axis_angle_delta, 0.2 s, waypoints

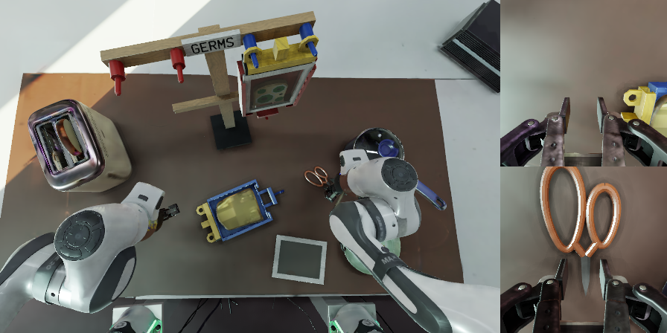R 517 -301 15, -1 0 -100, 78 -63 -1, 36. L 416 250 93, 0 0 -100, 39 -92 0, 36. Camera 470 4 763, 15 -2 -99, 0 -100 2

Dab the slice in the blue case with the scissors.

right position: 0.1 -0.3 -0.1; rotation: -0.97 -0.14 0.18 0.4; gripper: 3.6
left position: 0.0 0.0 0.0; rotation: 0.91 0.18 -0.38 0.1; gripper: 3.5
